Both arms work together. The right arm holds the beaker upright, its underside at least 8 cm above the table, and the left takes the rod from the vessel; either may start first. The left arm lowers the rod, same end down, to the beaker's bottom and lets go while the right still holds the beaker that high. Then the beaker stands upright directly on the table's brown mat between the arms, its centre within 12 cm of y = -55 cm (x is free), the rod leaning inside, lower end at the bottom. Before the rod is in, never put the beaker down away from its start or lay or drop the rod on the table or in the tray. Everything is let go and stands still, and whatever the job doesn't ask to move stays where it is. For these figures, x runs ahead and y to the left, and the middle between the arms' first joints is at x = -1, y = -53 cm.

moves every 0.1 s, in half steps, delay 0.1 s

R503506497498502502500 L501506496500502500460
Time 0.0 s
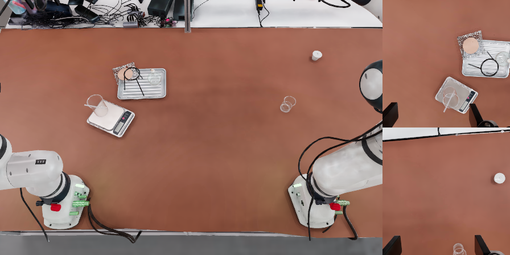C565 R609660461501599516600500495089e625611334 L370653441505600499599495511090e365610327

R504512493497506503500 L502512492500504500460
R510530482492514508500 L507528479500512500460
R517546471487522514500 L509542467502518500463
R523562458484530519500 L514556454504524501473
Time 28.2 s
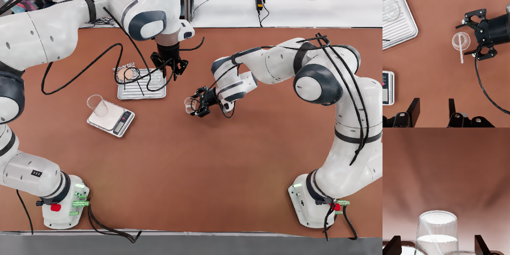C565 R498769407424564498503500400089e595636357 L480695397497600492595500468041e386614331

R511486498
R521476496
R532466493
R545452491
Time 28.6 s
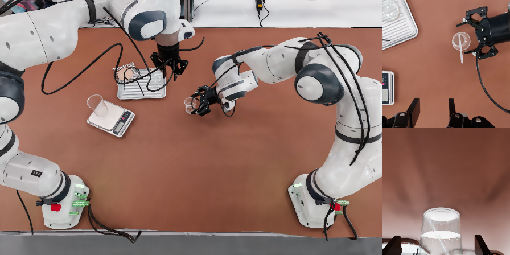C565 R499767408423564499502501400089e596634356 L480695397497600492595500468041e386614331

R556440488
R563432485
R567428482494496499500
R568428480492496498500
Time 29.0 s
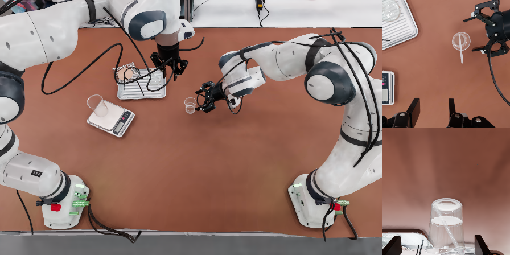C565 R506758410423563500502503400089e601628352 L480695397497600492595500468041e386614331

R566430480492496498500
R562438479493498496500
R556446479495498497500
R544460479495498497500
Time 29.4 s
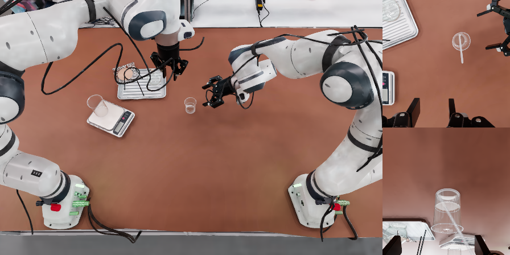C565 R513750410423563500502503400089e606621347 L480695397497600492595500468041e386614331

R533470479492498498500
R523484480492498498500
R516492483492498498500
R511498486493498496500
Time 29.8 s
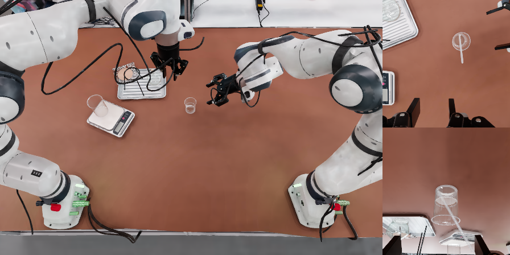C565 R517745409423563500502503400089e609618342 L480695397497600492595500468041e386614331

R509500488493498496500
R506500489494498499500
R506498489494498499500
R506498491
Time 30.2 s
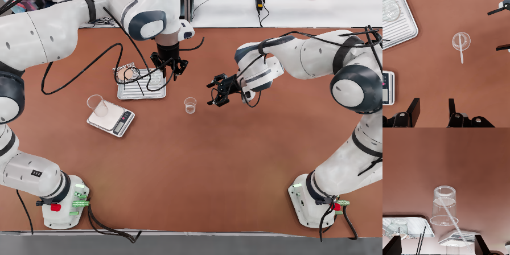C565 R517745408423564499502501400089e609618342 L480695397497600492595500468041e386614331

R504498493
R501498496
hold
hold
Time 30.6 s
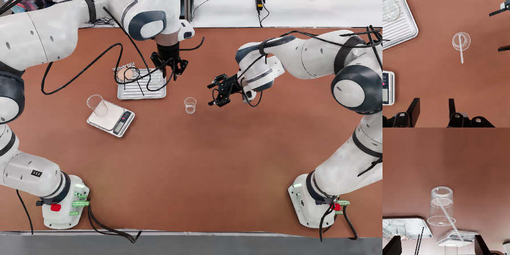C565 R518745408423564498503500400089e609617341 L480695397497600492595500468041e386614331

hold
hold
hold
hold
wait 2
